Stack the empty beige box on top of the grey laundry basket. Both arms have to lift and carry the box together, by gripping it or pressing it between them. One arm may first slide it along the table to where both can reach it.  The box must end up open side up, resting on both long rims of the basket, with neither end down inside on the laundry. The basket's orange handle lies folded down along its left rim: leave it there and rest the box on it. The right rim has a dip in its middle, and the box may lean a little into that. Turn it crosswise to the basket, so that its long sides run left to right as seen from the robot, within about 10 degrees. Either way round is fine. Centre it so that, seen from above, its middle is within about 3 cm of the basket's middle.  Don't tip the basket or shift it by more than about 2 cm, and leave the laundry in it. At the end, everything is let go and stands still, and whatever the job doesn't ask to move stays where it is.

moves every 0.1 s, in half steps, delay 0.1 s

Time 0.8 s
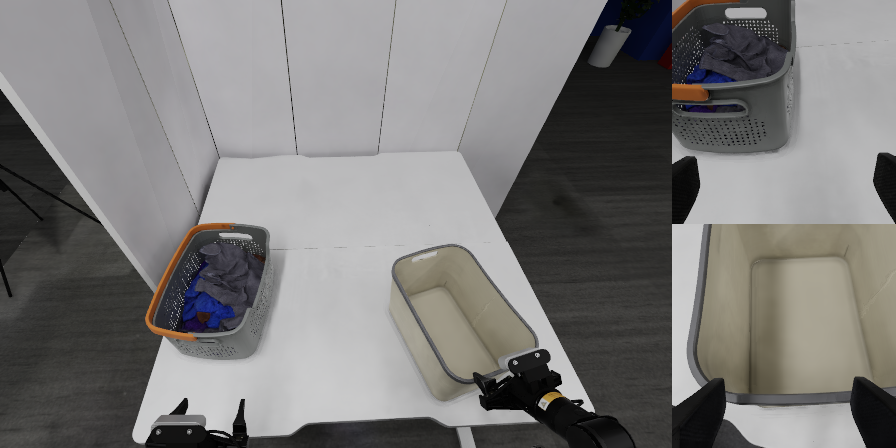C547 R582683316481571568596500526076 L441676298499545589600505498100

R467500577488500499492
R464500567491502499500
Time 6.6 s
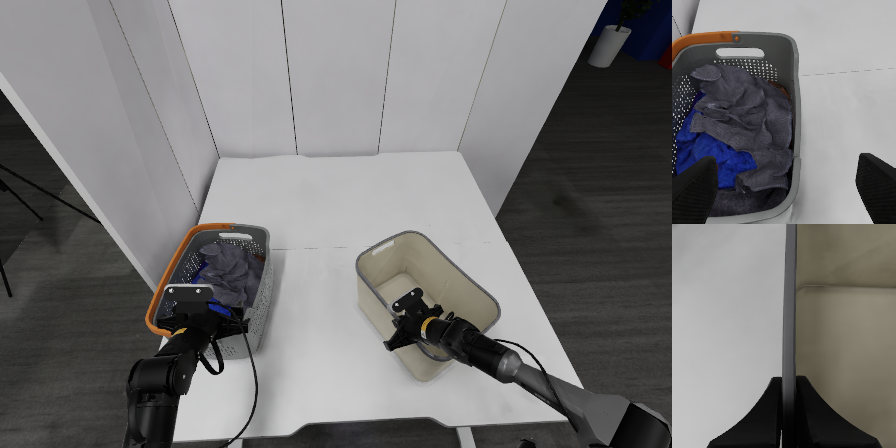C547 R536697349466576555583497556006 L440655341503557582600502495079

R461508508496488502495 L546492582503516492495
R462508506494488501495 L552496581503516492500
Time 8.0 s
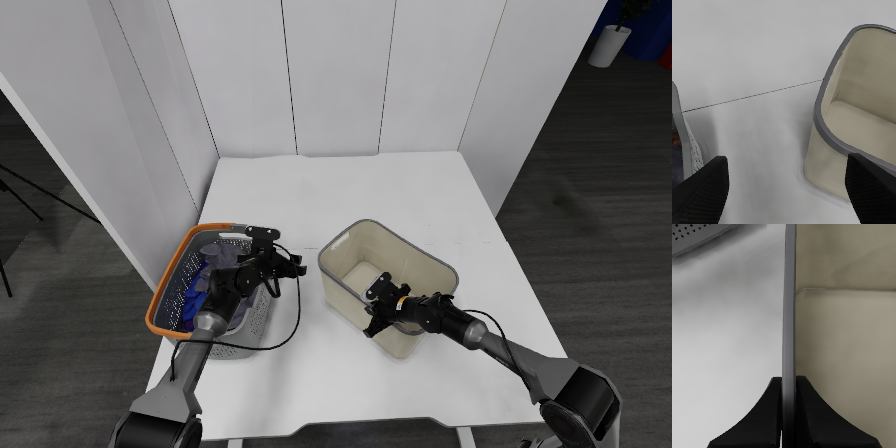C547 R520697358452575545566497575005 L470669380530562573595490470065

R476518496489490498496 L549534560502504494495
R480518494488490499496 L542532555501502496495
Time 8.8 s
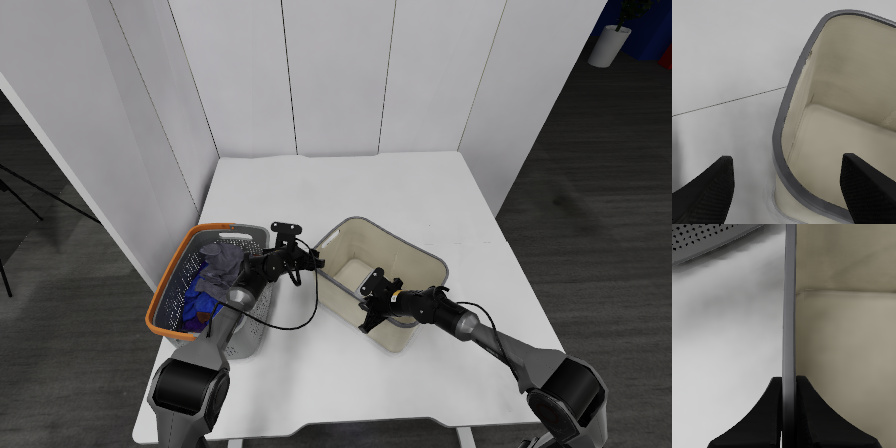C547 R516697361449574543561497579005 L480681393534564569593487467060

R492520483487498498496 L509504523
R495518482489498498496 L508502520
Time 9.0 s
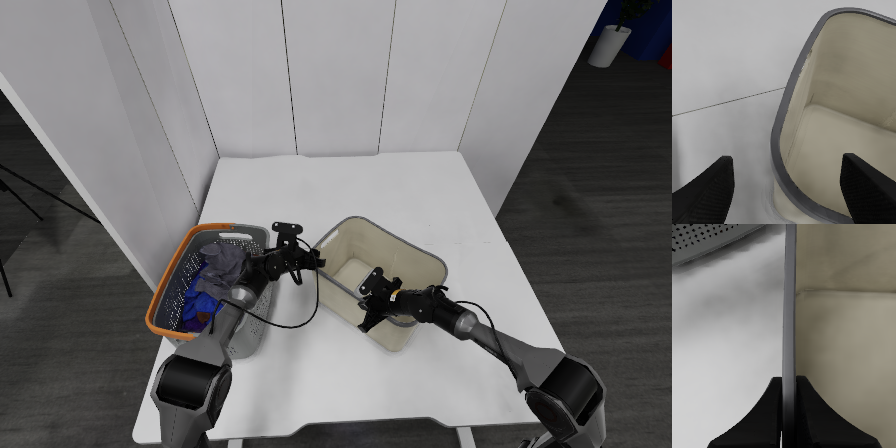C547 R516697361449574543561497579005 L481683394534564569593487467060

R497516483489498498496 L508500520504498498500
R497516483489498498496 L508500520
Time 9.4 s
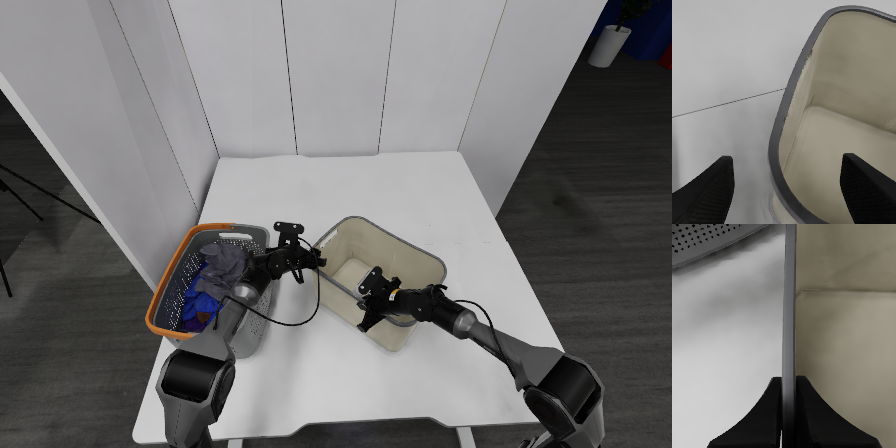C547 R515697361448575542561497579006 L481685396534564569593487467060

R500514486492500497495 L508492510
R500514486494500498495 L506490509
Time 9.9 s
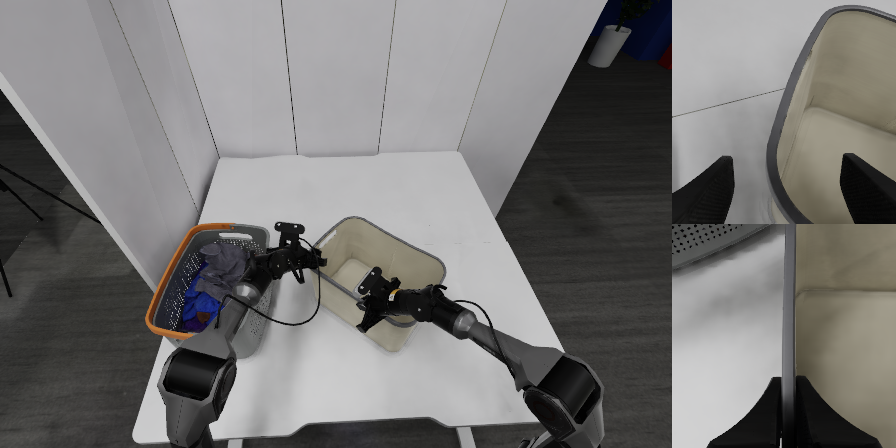C547 R515697361448575542561498579006 L482685397533564569593487467060

R504512491 L503492507
R504512491 L502494504
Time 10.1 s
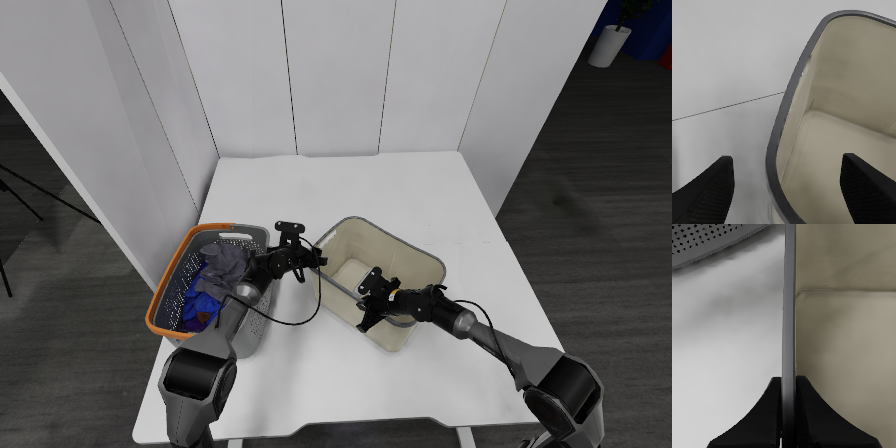C547 R515697361448575542561498579006 L482685397534563570594487467060

R504512491
R504512491
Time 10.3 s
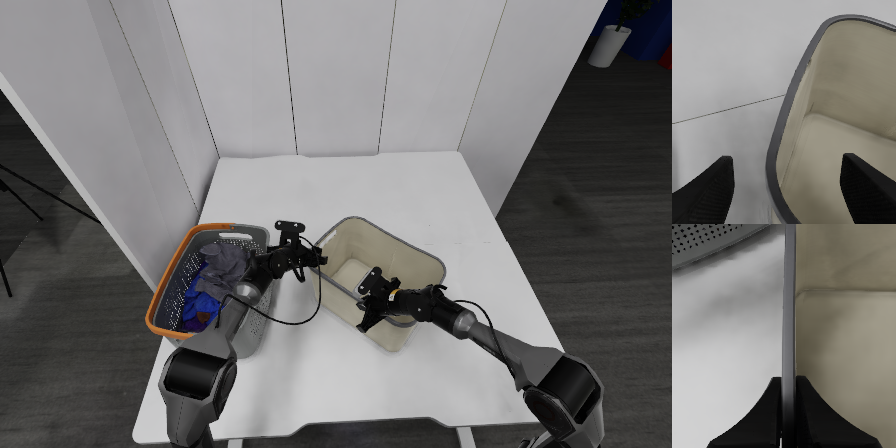C547 R515697361448575542561498579006 L482684398534562571594487467060

R504512491
R504512491
R504510491
R504510491
R504512491494500498525
R504512491494500498525
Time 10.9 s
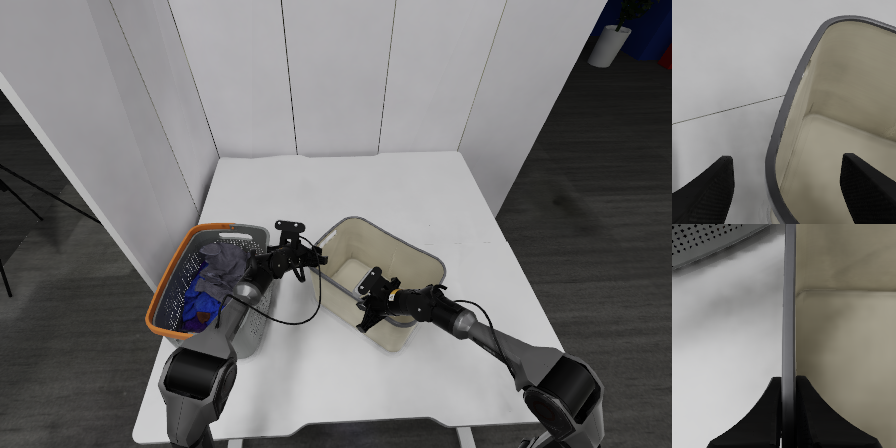C547 R515698360448575540561500579009 L482684398534562571594487467060

R504504498501498498517
R499468526519498503500
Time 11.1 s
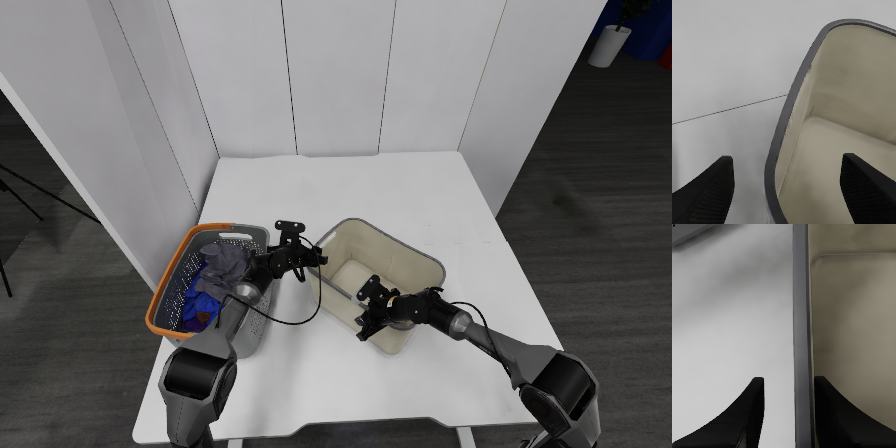C547 R515704355451581532561506579029 L482684398534562571594487467060

R502468533521498505500
R501470530519498503500
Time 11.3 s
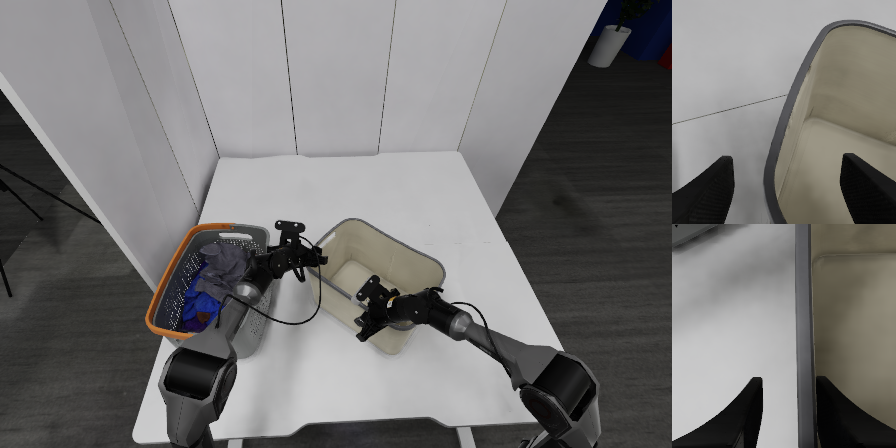C547 R515703355450581532561506579030 L482684398534562571594487467060

R501472527518500502500
R504446519514502505500 L503506509
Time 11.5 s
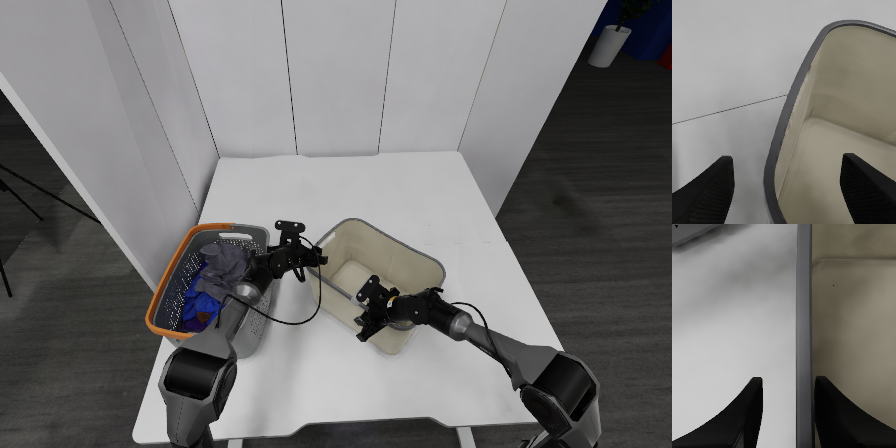C547 R515703355450580533560504580030 L482684398534562571594487467060

R508420510513504506500 L504510519
R516406498510510510500 L506520533499502502495
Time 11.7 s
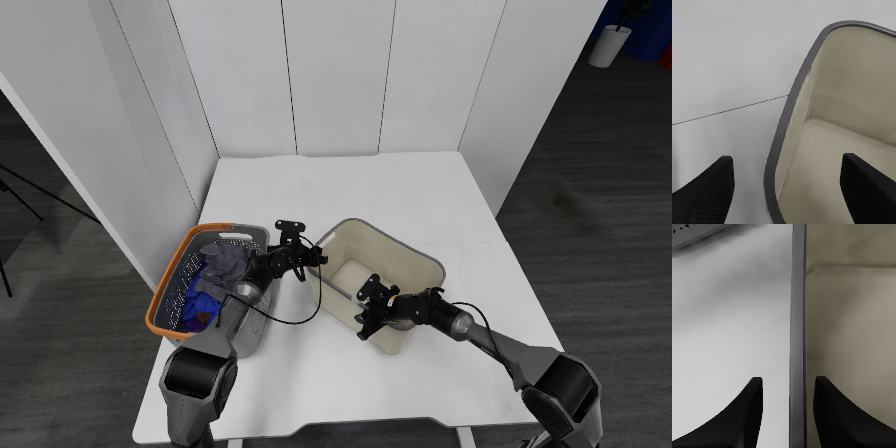C547 R515702356450579535560502580030 L482684398534562571594487467060

R524406490509514511500 L507526543499502502495
R543434479510520514491 L506532541
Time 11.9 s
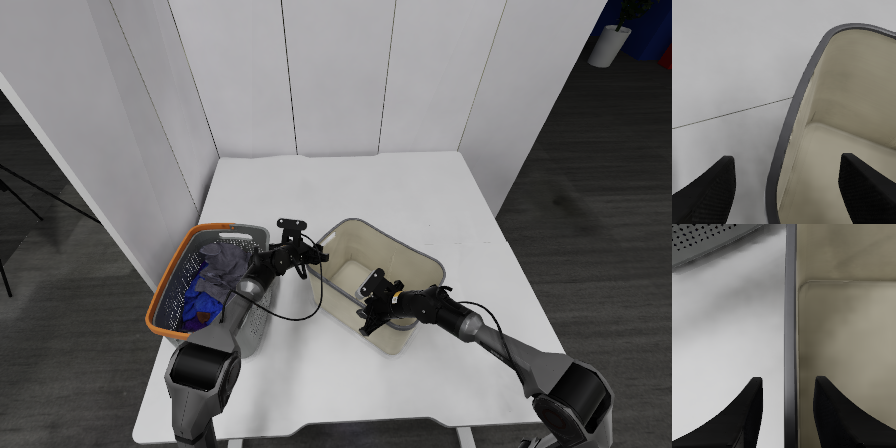C547 R516695357449577539561501579030 L483685401534562571594487467059

R561458471513526516491 L505536532
R575480468513526516482 L500532517
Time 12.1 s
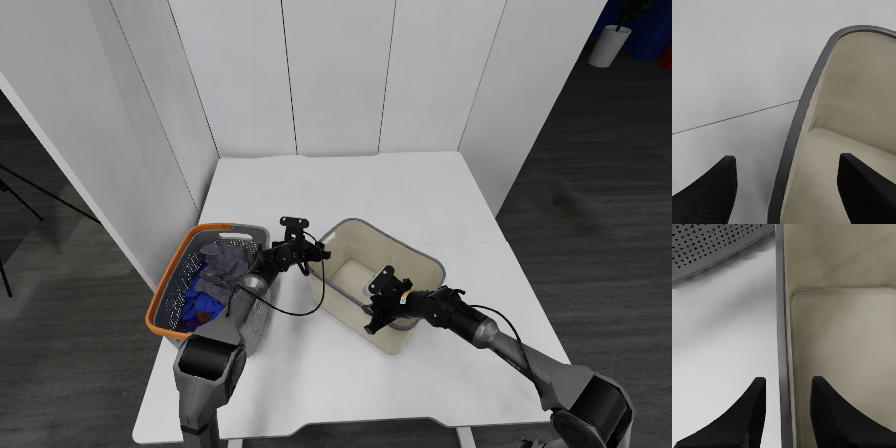C547 R520688355448573545566501575024 L484689405534562570593486467057

R578484473518526517486 L497526508
R576482477519524518495 L496522502
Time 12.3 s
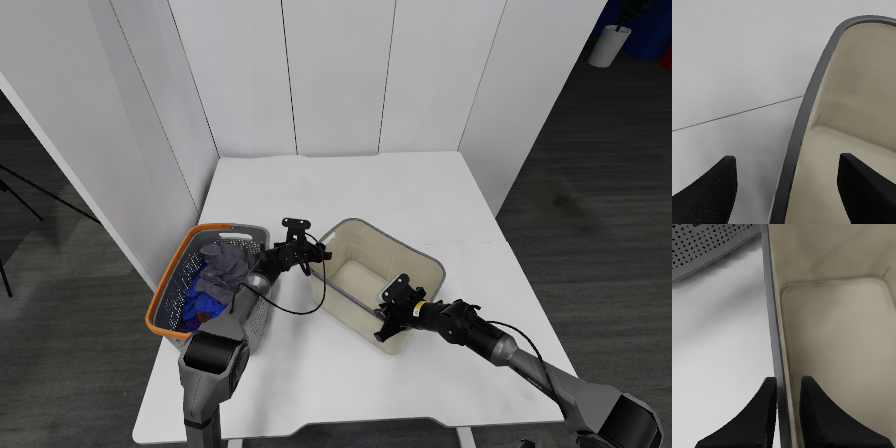C547 R525687352449571549570501571013 L485691406534563570593486467057

R580482482520524516494 L494526501
R582482483522522517494 L494534498
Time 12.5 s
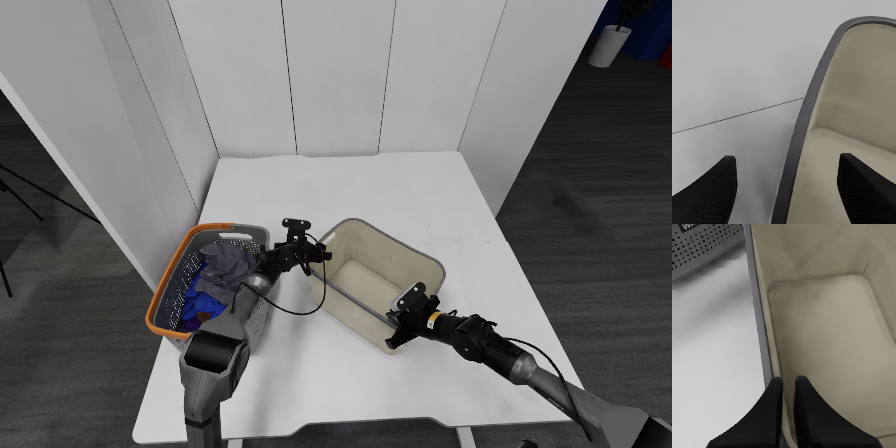C547 R533687348450565557575500566003 L485692407534562570593486467057

R569484487519518515500 L494534498
R566500489519518515500 L495528497
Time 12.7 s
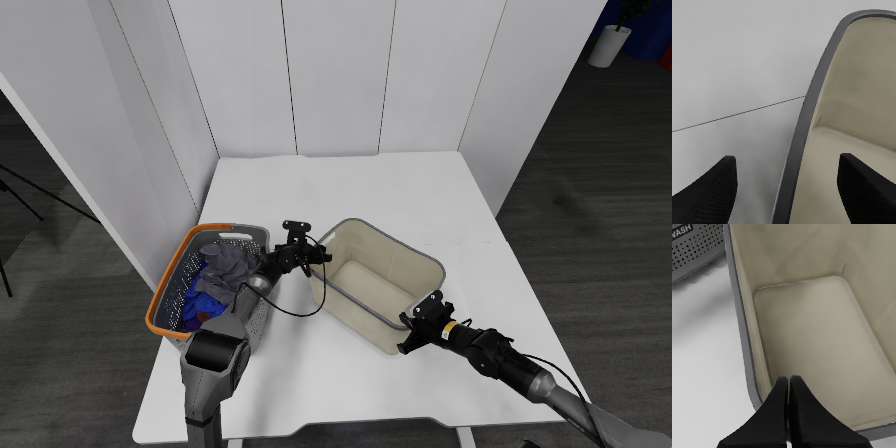C547 R539686347451561562578500562000 L485694407534562571593486467057

R566518489520520513500 L495522497
R566528489520520513500 L495518497
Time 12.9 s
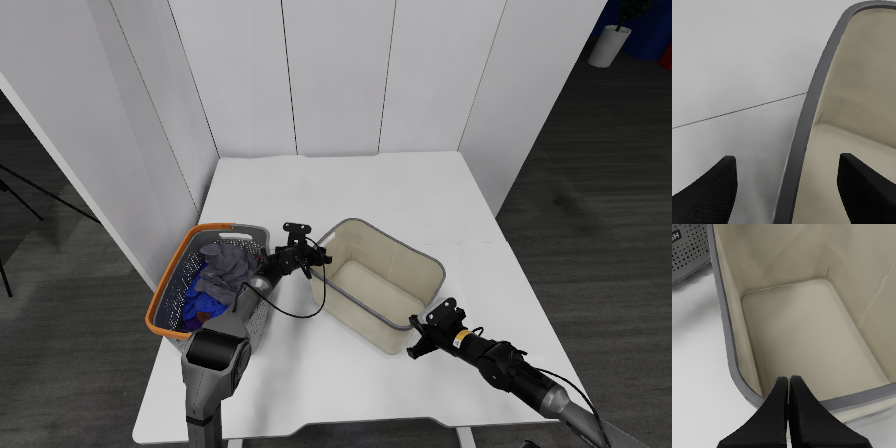C547 R546688345453556568582500557000 L485696407534562570593486467057

R560538497518520512500 L494514498
R557542505518522512500 L494512498
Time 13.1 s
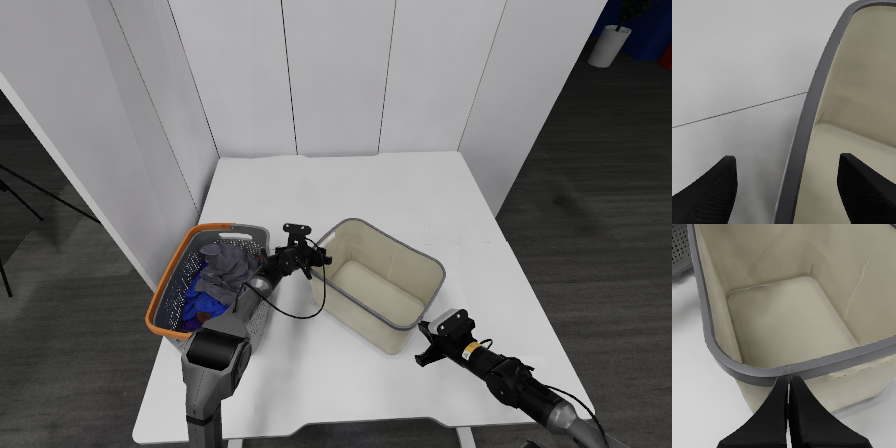C547 R551692343455551573585499553000 L485697407534562571593486467057

R545536509517518511500 L495510497
R530536523513514509500 L493510496499502502460
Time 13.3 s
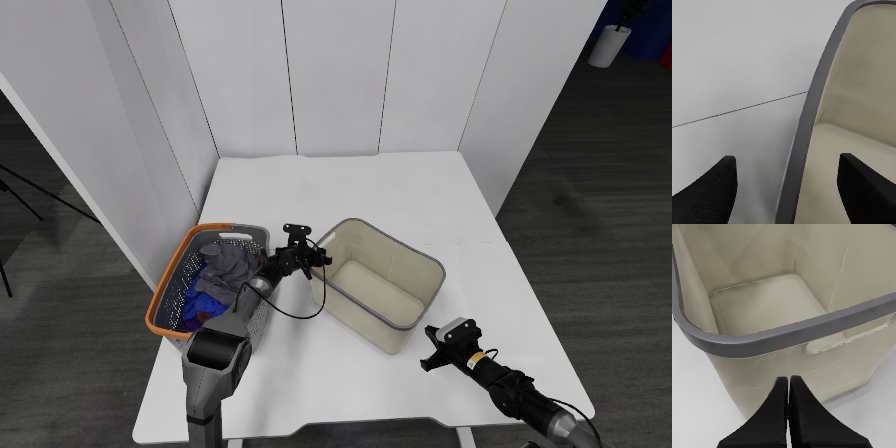C547 R556696343459547578588499547000 L485697407534562570593486467057

R515536534510510507500 L493510496499502502460
R506526533507508504500 L495506497499502502460
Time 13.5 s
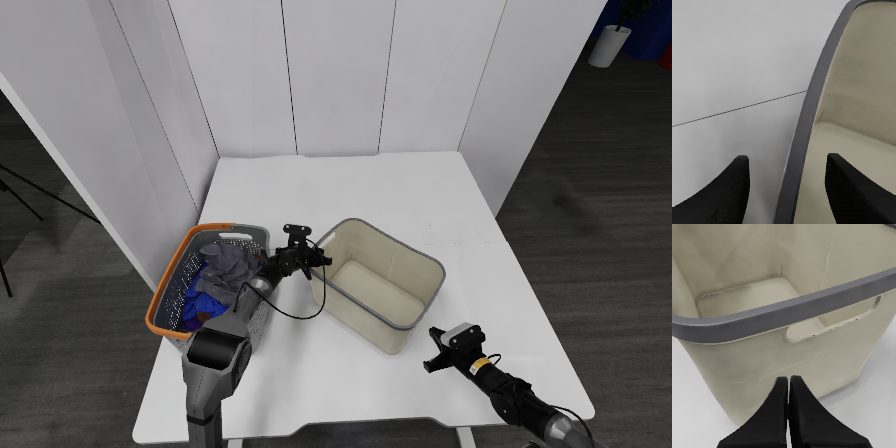C547 R559700345461544581590499544000 L485698407535562570593486466033

R501522530505506503500 L494506498499500502477
R499518531505506503500 L496506495499502502485
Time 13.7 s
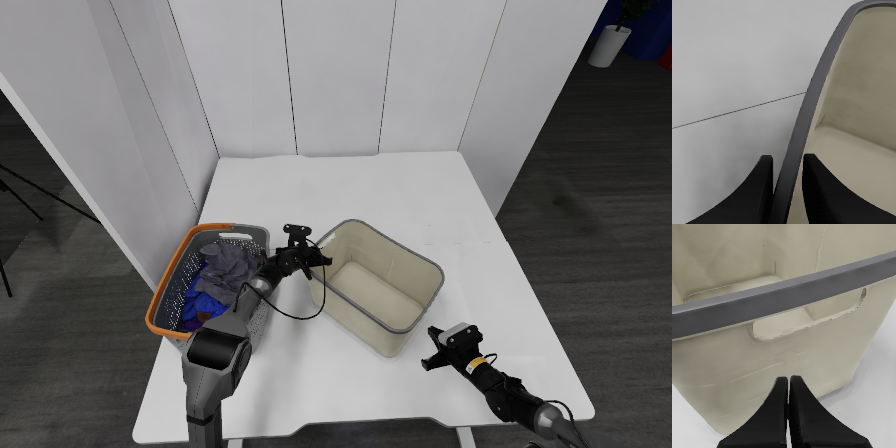C547 R559703347462543582590500543000 L485697407535561571593486466016

R501520530505506503500 L495508497497500501485
R501516527503504502500 L495508497497500501485
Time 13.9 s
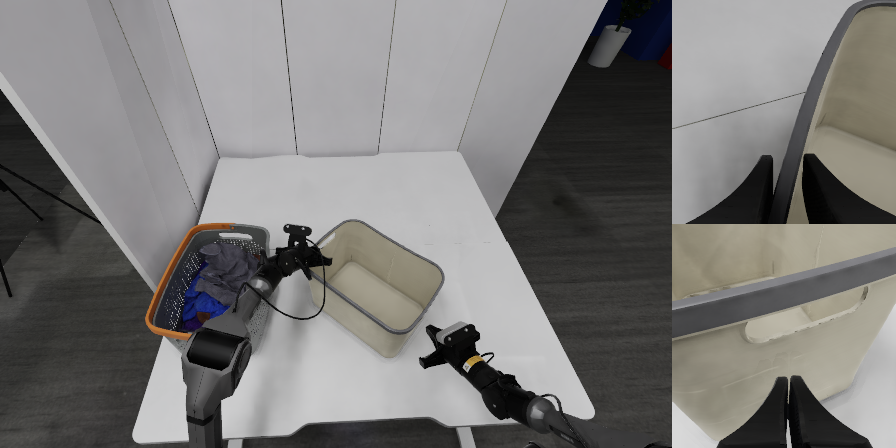C547 R559705349462542582591500542000 L485697407535561571593487465016

R500510524 L497506498
R497508522503502502500 L497506498
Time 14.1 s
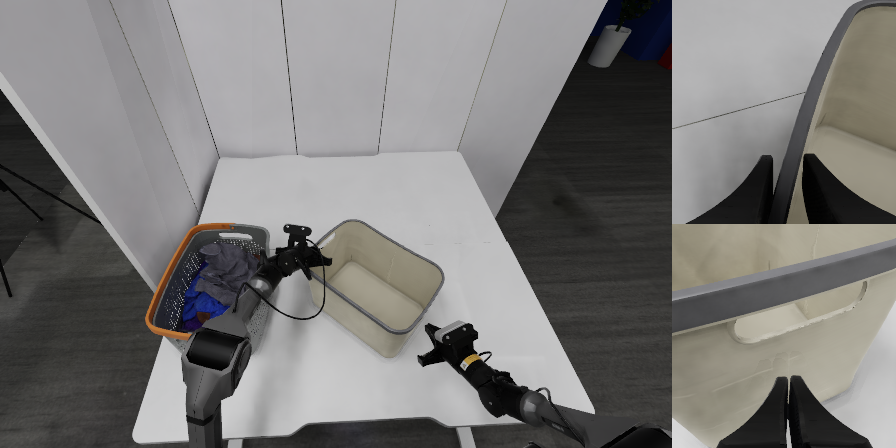C547 R559706350463542583591500541000 L485697407535561571593487465016

R494504523505502503500 L497506498
R492500523507502504500 L497506498
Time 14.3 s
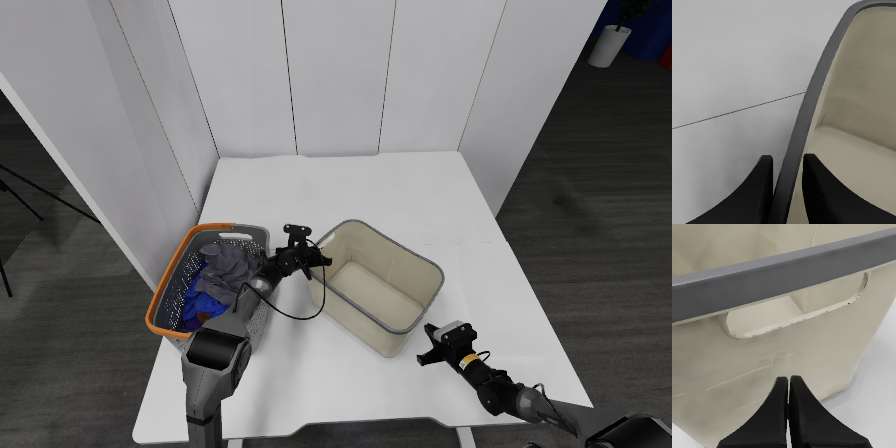C547 R559708351463542583591500541000 L485697407535561571593487465016

R492498523507502504500 L497506498
R493494522505502503500 L497506498
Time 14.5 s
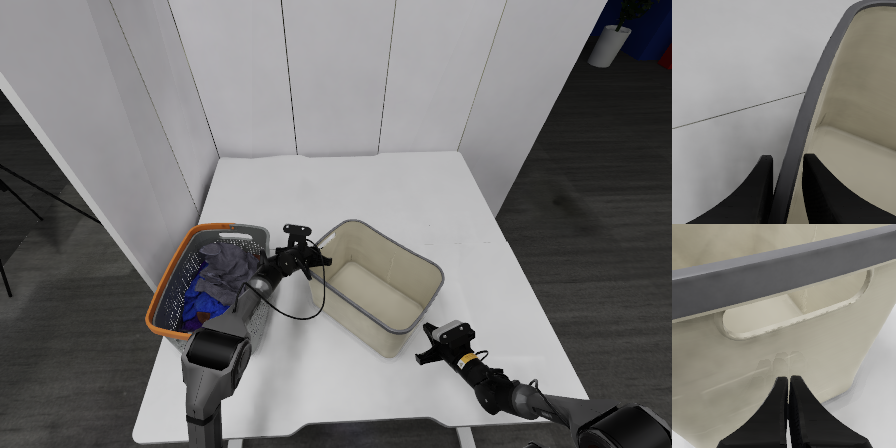C547 R558709352463542583591500541000 L485697407535561571593487465016

R496492517 L498504499
R497490515 L499504497
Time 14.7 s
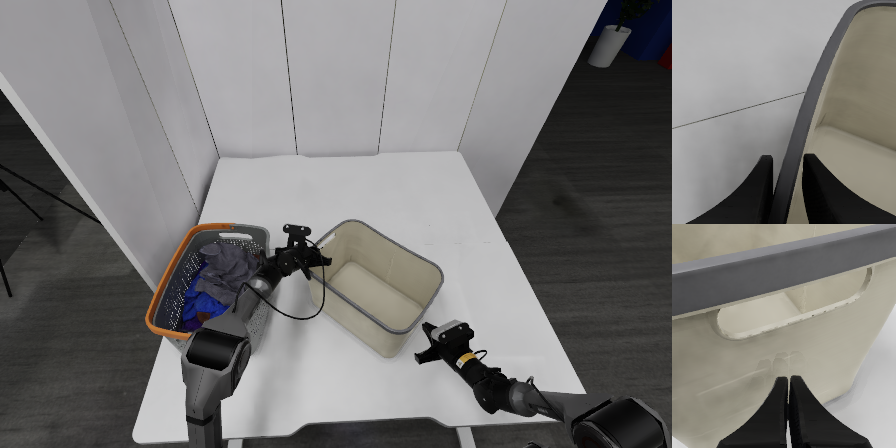C547 R558710353463541583591500541000 L485697407535562571593487466016

R498490513 L501504498
R498490513 L501504498
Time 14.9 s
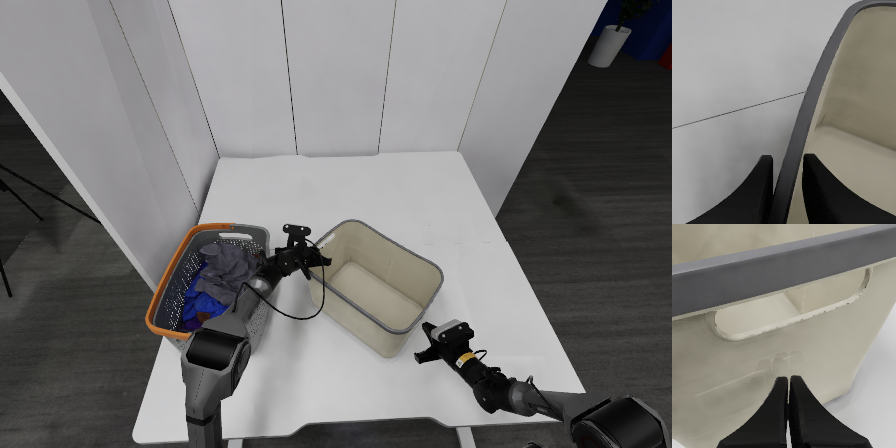C547 R558710353463541583591500540000 L485697407535562571593487466016

R497488512
R498490511
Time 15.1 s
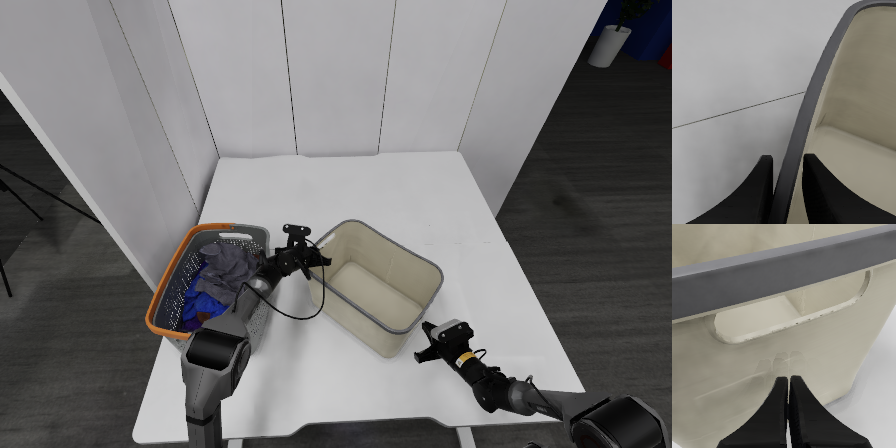C547 R558709354463541584591500540000 L485697407535562571593487466016

R500494507
L501504498
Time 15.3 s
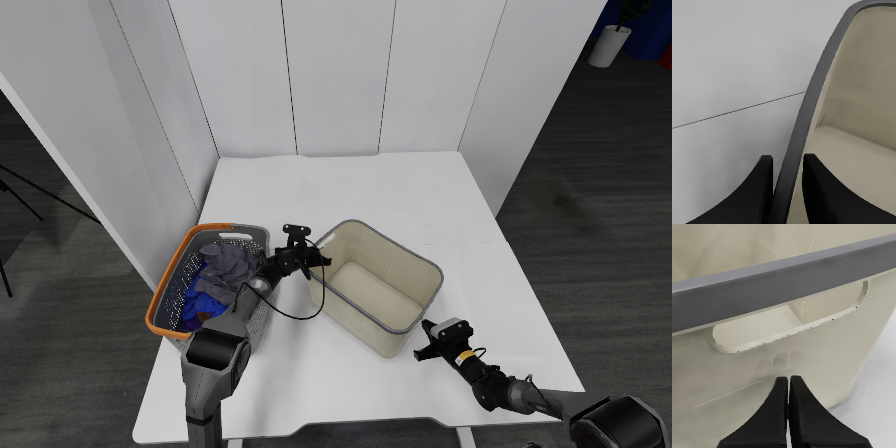C547 R558709355463540584592500540000 L485697407535562571593487466016

hold
hold
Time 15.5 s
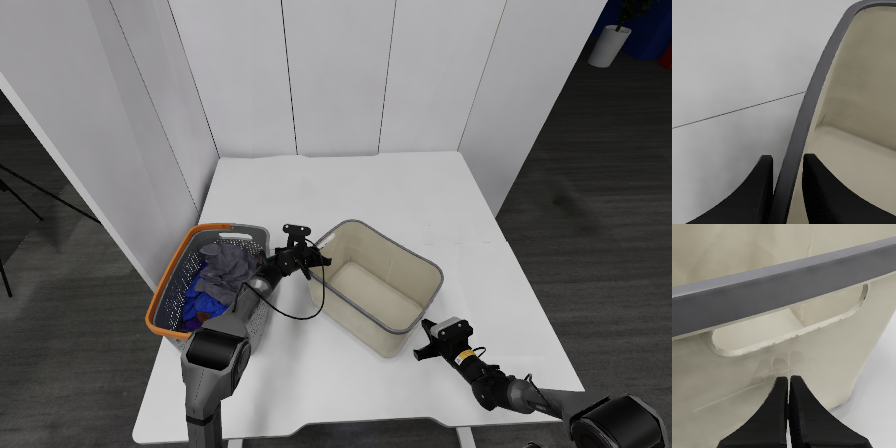C547 R558708355463539584592500540000 L485697407535562571593487466016

hold
R493500503500498500500 L516500494500504500490
R487502505 L534498489500506500490
R486500503500496500500 L557498480500514500490
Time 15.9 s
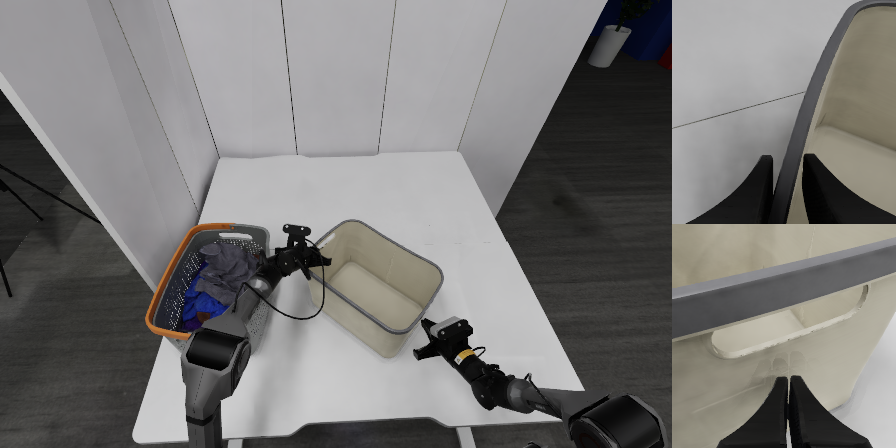C547 R557708355463539584592500540000 L485697407535562571593487466016

R488500499 L577494472500520500490
R489498498 L586492469500524500490
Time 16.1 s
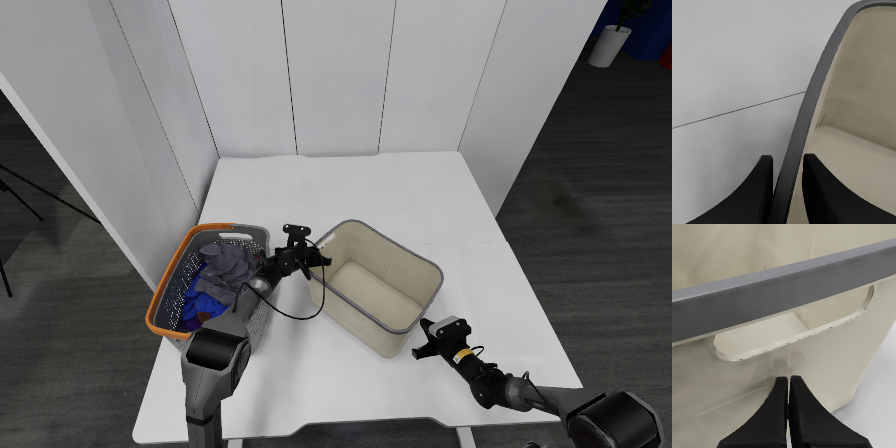C547 R557709356463540584592500540000 L485698407535562571593487466016

R489496498 L594488465500528500490
R488470499508494503500 L591462465500526500490
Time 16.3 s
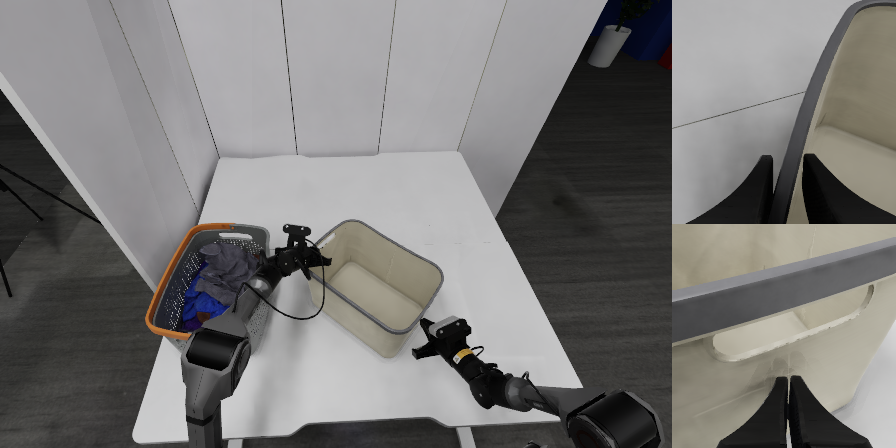C547 R557709355463540584592501540000 L485697407535562571593487465016

R488442499514494505500 L587438465501526498490
R488396504523494508500 L582394461501522496490
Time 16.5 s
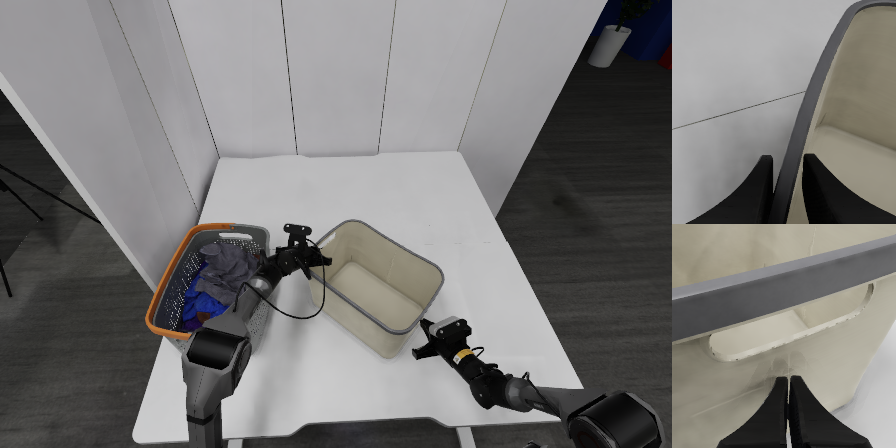C547 R557709355464540584592501539000 L485697407536562570593487465016

R486354510534496514500 L576354459502520494490
R484374513533496512500 L573366463504518493490
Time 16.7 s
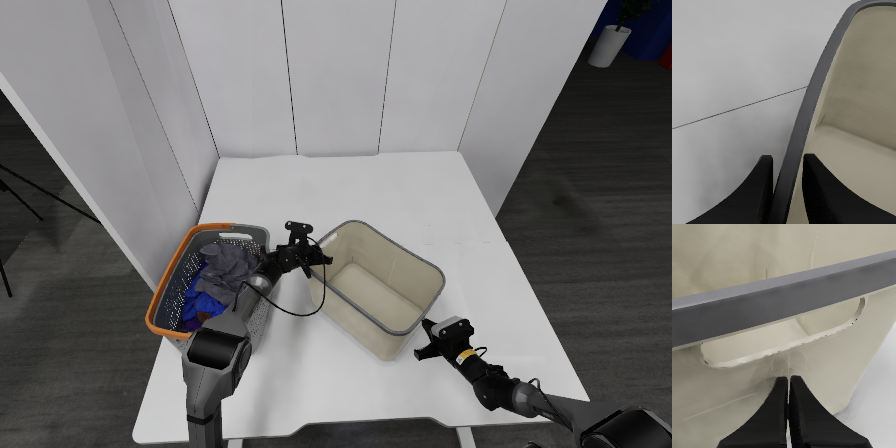C547 R557704354463539584592501540000 L486694407536564568592487463016

R483356518536496515500 L569346462508516491490
R484390513529496510500 L573380463507516490490
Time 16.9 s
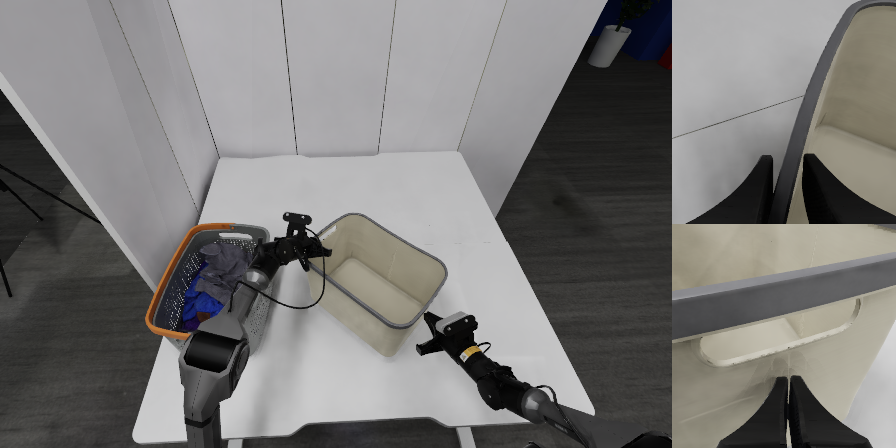C547 R557696355462533586592501540000 L485686407536564568592488463016

R484368513533496512500 L571362459506514487490
R486392510528496509500 L576384459508516488490
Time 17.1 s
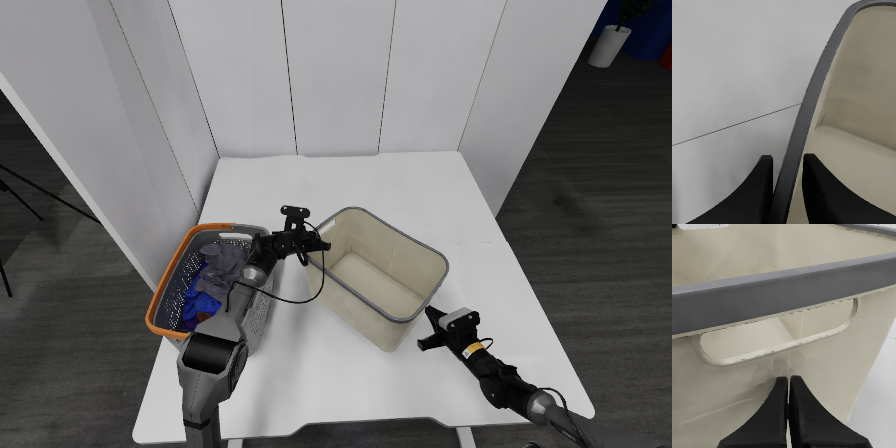C547 R557690356461528588592501540000 L484681407536564568592487464016

R486366510531496511500 L574356458508516488490
R486392507525496510500 L577376458510516490490
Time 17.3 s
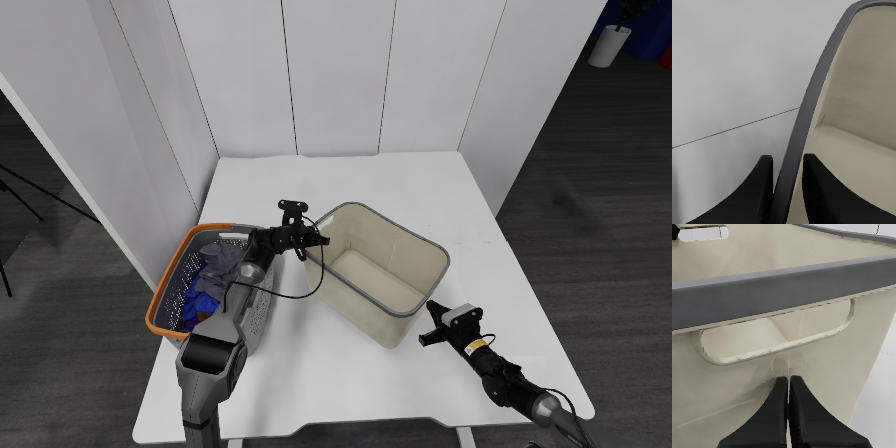C547 R556684356461523589592501540000 L484676407535564568593486465016

R486366507529496510500 L575354457511516488490
R485394504525496510500 L580382457511518488490
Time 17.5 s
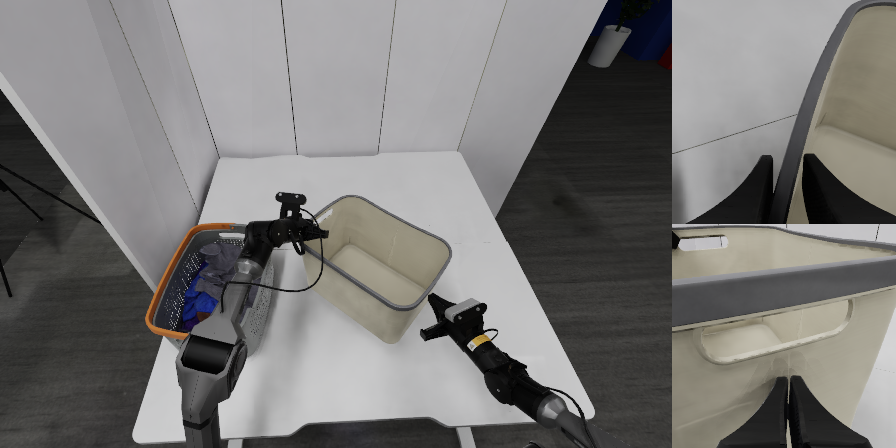C547 R556679357460520590592501540000 L483670407535564568593486466016

R486376503528494509500 L576368455510516485490
R486362503531494511500 L574356451510516485490
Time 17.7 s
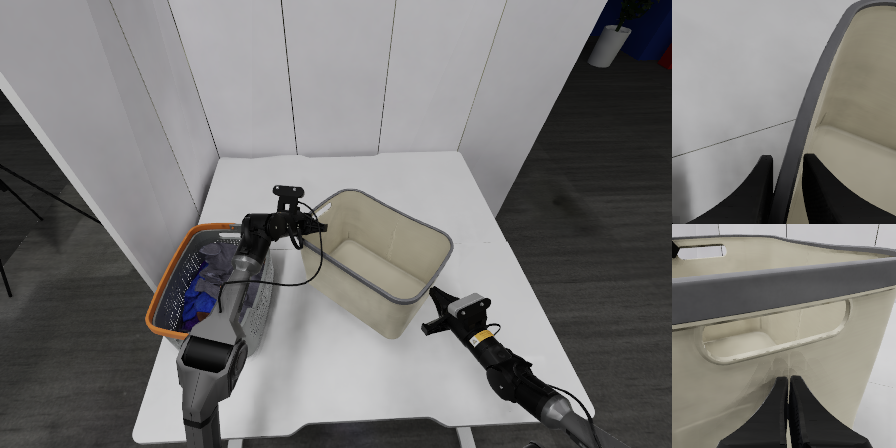C547 R556671358460515590592501540000 L482663407534564569593486467016

R486384500526494508500 L579374452510516485490
R479380495526492508500 L567370447513514485490
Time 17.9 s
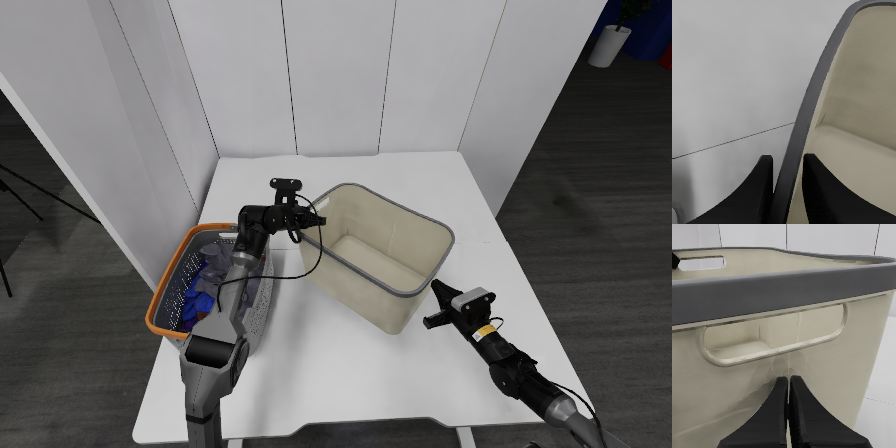C547 R556663359460510591591502540000 L481657406533565569594485469016

R473378494526490508500 L561362445514514483490
R474402492523492506500 L565384450513516485490
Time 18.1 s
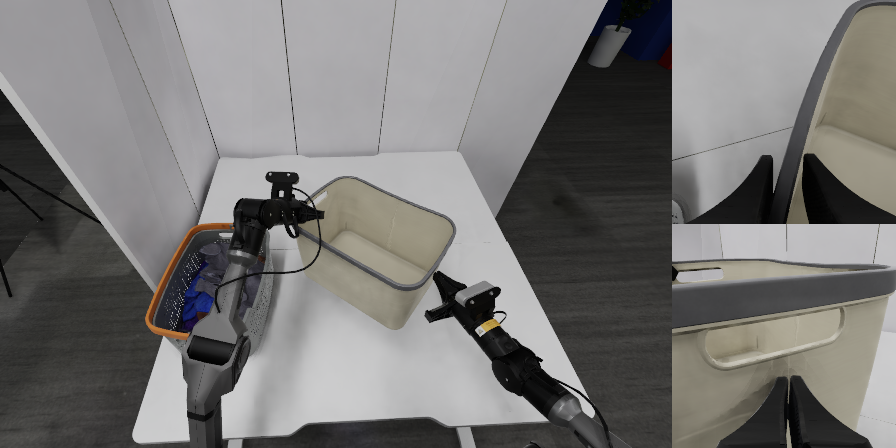C547 R555656360459505591591502541000 L479652405532564569594485471016

R463416494519490503500 L551396445513514485490
R455430499515488503500 L538406444511510483490
